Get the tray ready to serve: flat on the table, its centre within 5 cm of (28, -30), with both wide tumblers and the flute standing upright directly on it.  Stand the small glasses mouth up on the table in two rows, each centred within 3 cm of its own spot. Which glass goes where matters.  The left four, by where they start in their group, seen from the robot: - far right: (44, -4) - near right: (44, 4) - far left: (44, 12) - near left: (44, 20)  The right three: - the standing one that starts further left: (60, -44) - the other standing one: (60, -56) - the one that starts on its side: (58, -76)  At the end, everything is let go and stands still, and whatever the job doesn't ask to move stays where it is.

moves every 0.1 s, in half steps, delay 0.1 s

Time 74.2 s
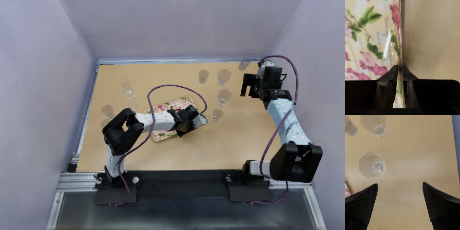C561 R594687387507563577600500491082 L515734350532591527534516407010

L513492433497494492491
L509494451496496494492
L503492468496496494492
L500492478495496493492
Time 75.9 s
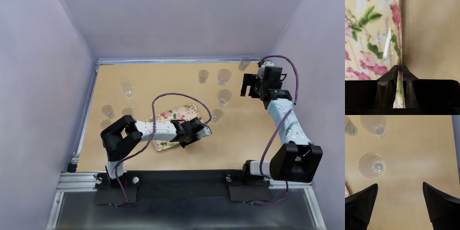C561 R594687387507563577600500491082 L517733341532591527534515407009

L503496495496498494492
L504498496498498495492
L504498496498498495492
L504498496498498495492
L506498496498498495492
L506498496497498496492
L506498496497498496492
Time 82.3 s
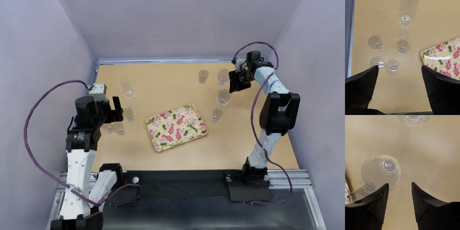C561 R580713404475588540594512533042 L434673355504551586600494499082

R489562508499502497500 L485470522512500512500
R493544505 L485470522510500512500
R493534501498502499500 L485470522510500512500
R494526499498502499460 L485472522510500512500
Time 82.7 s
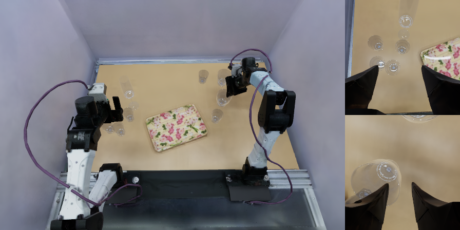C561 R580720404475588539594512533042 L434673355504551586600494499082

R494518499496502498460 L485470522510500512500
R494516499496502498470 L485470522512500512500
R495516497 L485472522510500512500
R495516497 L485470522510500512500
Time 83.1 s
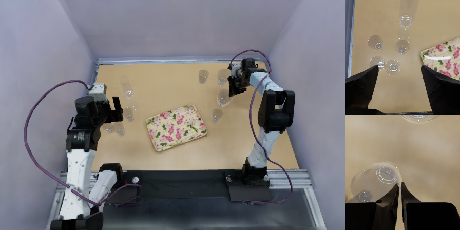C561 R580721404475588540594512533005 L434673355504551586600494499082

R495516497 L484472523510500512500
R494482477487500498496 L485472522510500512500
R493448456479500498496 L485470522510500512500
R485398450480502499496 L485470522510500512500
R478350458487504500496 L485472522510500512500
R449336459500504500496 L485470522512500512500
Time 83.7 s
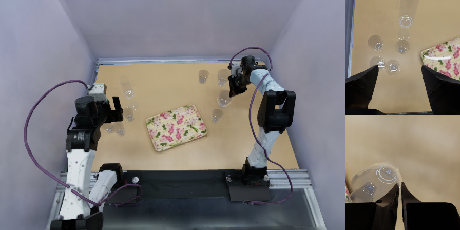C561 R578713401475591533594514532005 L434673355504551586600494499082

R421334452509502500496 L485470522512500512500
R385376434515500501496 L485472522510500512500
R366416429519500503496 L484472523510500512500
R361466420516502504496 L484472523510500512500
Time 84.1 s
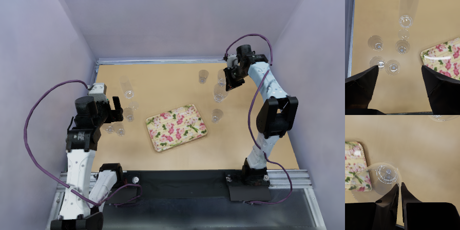C561 R563695394474589537593512536005 L434673355504551586600494499082

R366506415512504504496 L485472522510500512500
R369524422509504504496 L485472522510500512500
R369526426511506505496 L485472522510500512500
R367520432514506507496 L485472522510500512500
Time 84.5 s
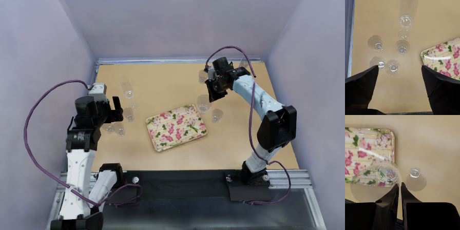C561 R540701377473590534590512541005 L434673355504551586600494499082

R365516431516506508496 L485472522510500512500
R367520436515504510496 L486472520510500512500
R371528440514502512496 L488480516507498508500
R412540465513502511496 L488490510504498506500
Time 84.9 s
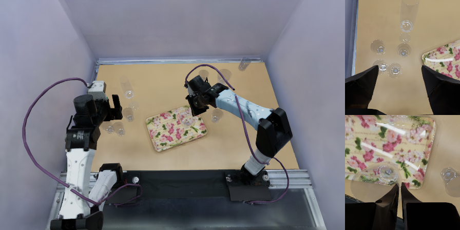C561 R519708362470589534587511547005 L433670357504548588600497497082

R446556487509504509496 L489496504
R482560505505506503496 L490498502
R496554512504506500496 L493498501
R500534513504506502496 L495498502
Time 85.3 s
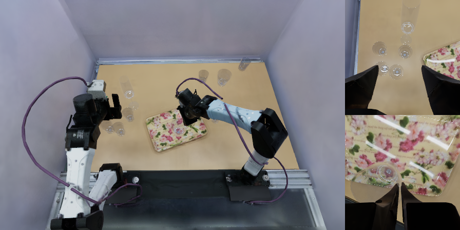C561 R514718357470590533587512549005 L433670358503548588600499497082

R501522512505504503496 L495498502
R501510512505504503496 L495498502
R501504512504504502496 L495498502
R501504512504504502496 L495498502
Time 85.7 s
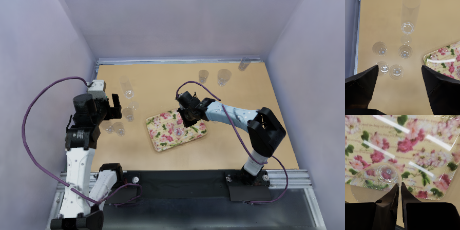C561 R514720357469589533587512549005 L433670358503547588600499497082

R501504512504504502496 L495498502
R501504512504504502496 L495498502
R501504512 L495498502
R502504510 L495498502
R501504507 L495498502
R499504506 L495498502
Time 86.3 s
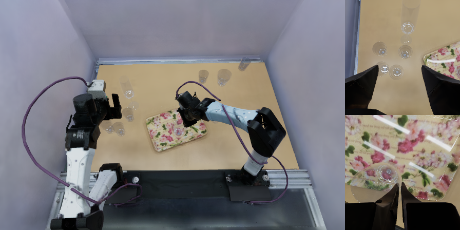C561 R514720358469589533587512549005 L433670358503547588600499497082

R499504506 L496498500
R501504507 L496500500
R501504507
R501504507
R499504506
R501498503502502501527
R503492499502502501527
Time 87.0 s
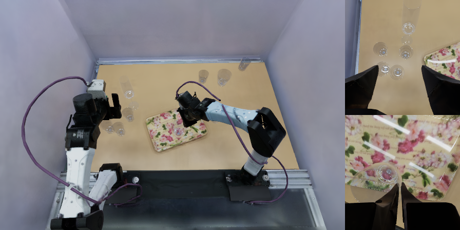C561 R514720358469589534587512548006 L432670358502547588600499498082

R517458488499502497524
R533424478496504494500
R549376491502502496500
R553330511510500503500
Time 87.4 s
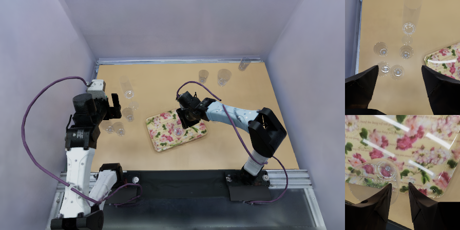C561 R516716356471590531587511548030 L432670358502547588600499498082

R563334553518498513500
R577364578521496517500
R596432599518498513500
R601476611517498511500
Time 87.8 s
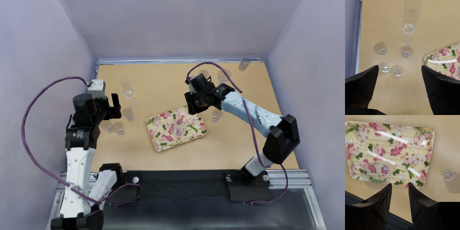C561 R527696369466584543589513544030 L432670358502547588600499498082

R601484620520496510505
R598484627524496510505
R598492627522496509505
R598488627522496509500
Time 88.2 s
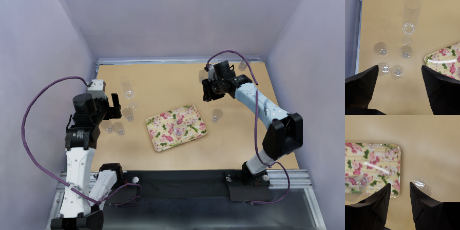C561 R546698387468580550592513538035 L432670358502547588600499498082

R598478631525498508500
R599472634527498509500
R600474632525498508500
R601478630523498507500
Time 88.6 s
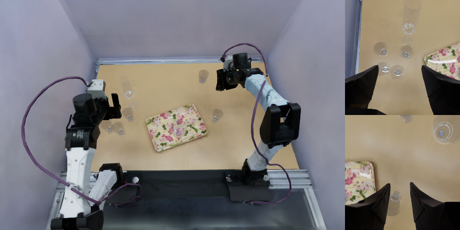C561 R565700406469576558594514533036 L432670358502547588600499498082

R602480631523500507500
R604480632524502505500
R585492620524502505505
R567502612522500504505
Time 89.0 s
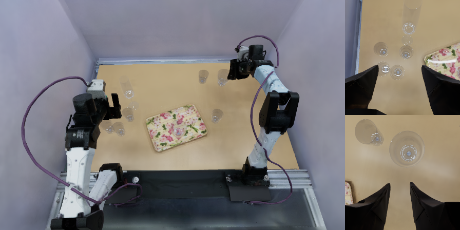C561 R584702426472571565595513527037 L432670358502547588600499498082

R531522573513498502500
R507530548506498501500
R492514525
R488490519506496501500
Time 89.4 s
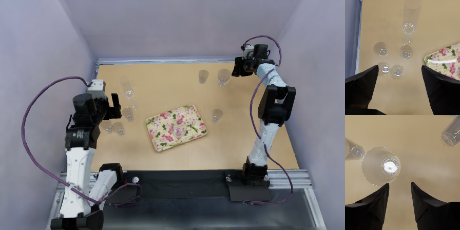C561 R590711434473570566596514524040 L432670358502547588600499498082

R488478514507496499500
R488476514507496499500
R488478514507496499500
R489478513507496499500
R489478513507496499500
R489478513507496499500
R488478512506496501500
R488478512506496501500
R489478513506496501500
R490480511506496501500
R490480511506496501500
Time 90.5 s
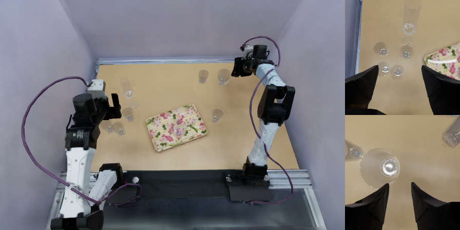C561 R589710434473569567596514524040 L432670358502547588600499498082

R490482511504496500500
R491482509504496500500
R491482509504496500500
R489484508
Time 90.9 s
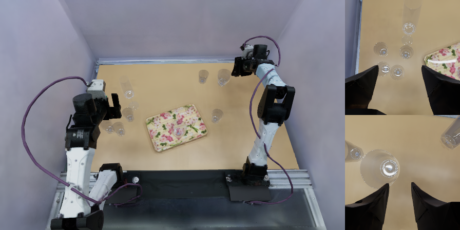C561 R589710435473569567596513525040 L432670358502547588600499498082

R490484506
R490484506
R490484506
R489484508
R490484506
R490486506
R492492503
R492492503
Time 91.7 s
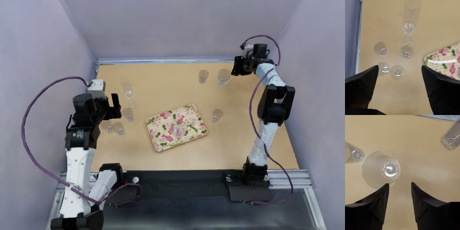C561 R589709435473568568596513525040 L432670358502547588600499498082

R492492503
R486508520504500500500
R478524536507502499500
R474542543505502498500
R475554541
R484544532
R491528527504504500500
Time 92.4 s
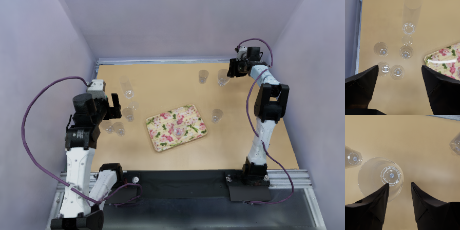C561 R585719439473569567596513526040 L432670358502547588600499498082

R496512522
R496508518504502500500
R496504513502500501460
R496502509500500500460
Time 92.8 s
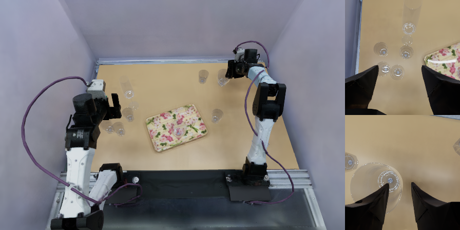C561 R584722441473568568596512525029 L432670358502547588600499498082

R498496508502500501471
R500500504500500500493
R499500502500500500493
R499500502500500500493
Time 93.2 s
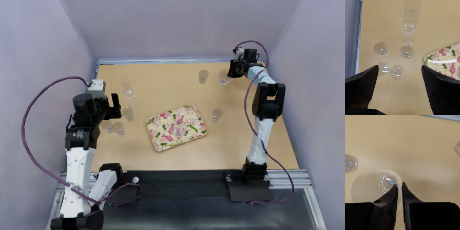C561 R584721442473568568596513525007 L432670358502547588600499498082

R495470491496502500493
R493442479491502500493
R464418460498500499493
R437396447509498500493
R401402415513494500493
R379408398517494502493
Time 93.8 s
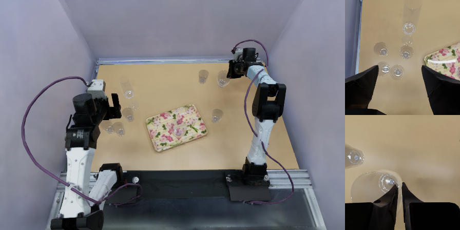C561 R577717433473572564596513526007 L432670358502547588600499498082

R375424391517494502493
R379444389514496503493
R385458389513498502493
R388464389510500503493
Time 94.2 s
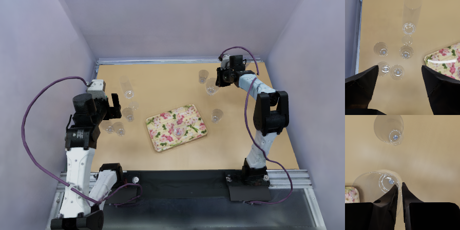C561 R557712413468571563593512534007 L432670358502547588600499498082

R387462390512500504493
R389458391513500504493
R390462398514500507493
R391466408516498508493
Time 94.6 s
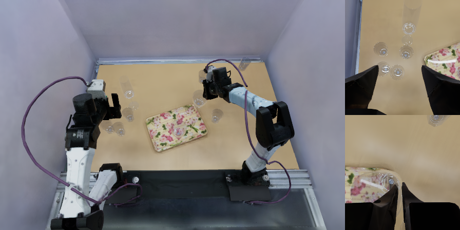C561 R537711393464571561591511541007 L432670358502547588600499498082

R423498439513500509493
R452526467512502508493
R488540492508506506493
R503538504507508504493
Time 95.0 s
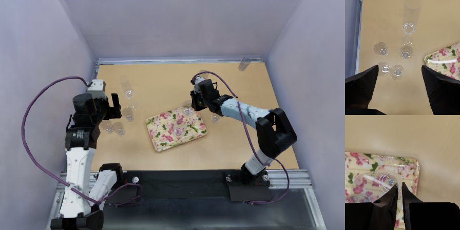C561 R526715383460569560588512545007 L432670358502547588600499498082

R506530510505506503493
R505524507502504501493
R505512507
R505504507
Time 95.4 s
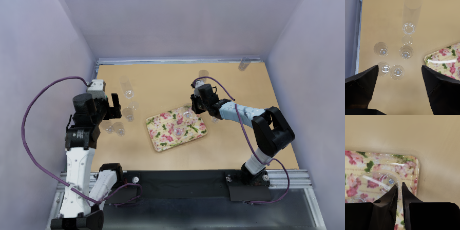C561 R526719383461569560589512545007 L432670358502547588600499498082

R506500505
R506500505
R506500505
R506500505
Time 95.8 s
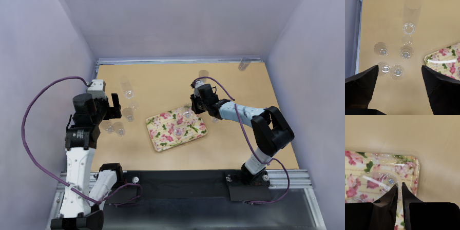C561 R526719383460569561589512545007 L432670358502547588600499498082

R507500504
R507500504
R507500504
R507500504
R507500504
R505500503
R504500502
R503496504
R503496504
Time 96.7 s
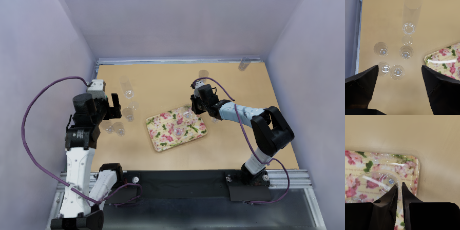C561 R526720383460569561589512545007 L432670358502547588600499498082

R503496504
R501496503
R501496503
R503496504
R503496504
R503496504
R503496504
R503496504
R501496503
R501498503
R501496503502502501525
R502498501502500501525
R502498501502500501522
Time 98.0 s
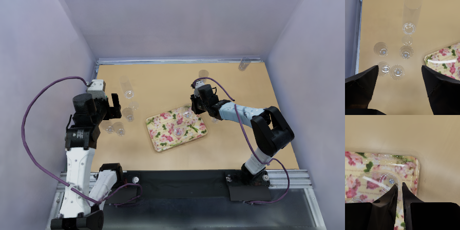C561 R526719383460568562589512544029 L432670358502547588600499498082

R504500497
R504502496
R504504496
R504504496
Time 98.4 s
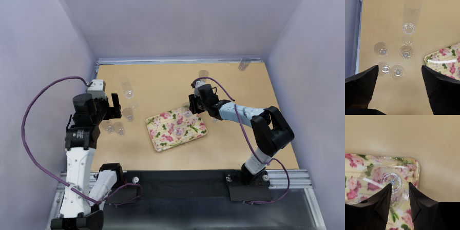C561 R525719384460567562589512544031 L432670358502547588600499498082

R518480482492502494500
R532456467486502488500
R554418464487502485505
R566378470496502485505
R594398455501506485521
R619444427499506479517
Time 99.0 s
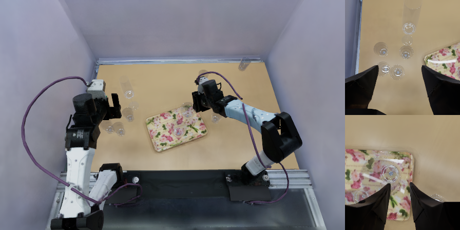C561 R532705381463568563590510541039 L432670358502547588600499498082

R636492402494506477530
R646524390491508473519
R620534416495506479525
R592532445500502487513
